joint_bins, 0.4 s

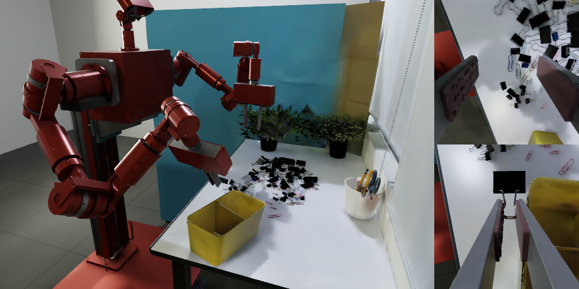R joints 150 -65 -114 -92 74 109 -28, 399 -200 143, 14 52 -84, 96 -27 -1, 10. L joints -147 -97 132 -97 -50 135 -149, 411 207 205, 0 -2 -100, 98 -21 0, 54. Camera 667 -928 544, -32 88 -34, 94 34 0

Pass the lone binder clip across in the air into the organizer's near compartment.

140 150 139 155 121 155 94 0 123 137 134 127 118 123 125 144
